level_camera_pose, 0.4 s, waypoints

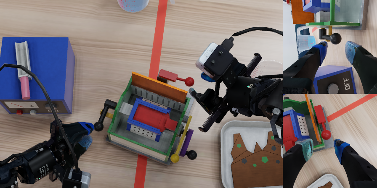R 103 762 283, -55 72 42, 61 0 79, 31. L -100 842 214, 69 44 57, -17 87 -46, 28. Camera 913, 0 94 33, 100 0 0
R526690321445572542561500579031 L475710303569544557483587454028

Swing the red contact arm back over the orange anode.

R524693323447572545565500576032 L475710304569544557483587455028
